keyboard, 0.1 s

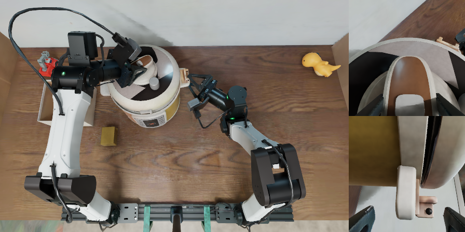R 54 657 322, -79 5 61, -3 -100 5, 63. L -119 559 330, 66 59 47, 60 -4 -80, 43. Camera 858, -1 96 27, 100 1 0

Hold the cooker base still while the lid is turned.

R> x4 L> x43
